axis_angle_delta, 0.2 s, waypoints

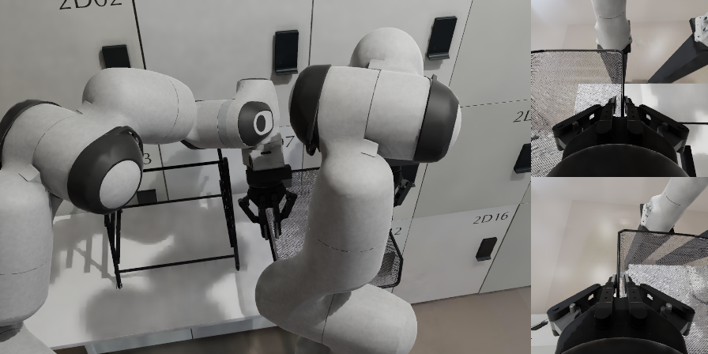R 318 -468 176, -51 7 -86, -1 100 8, 15. L 325 -212 173, -48 -2 -87, 0 100 -2, 17. Camera -447 -60 1063, 72 -13 -68, -18 -98 0

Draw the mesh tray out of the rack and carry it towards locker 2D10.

right position: 1.3 -1.8 -4.9; rotation: -0.77 0.59 0.22 2.2; gripper: 0.0
left position: 0.8 -1.8 -4.9; rotation: -0.51 0.84 0.17 3.3; gripper: 0.0
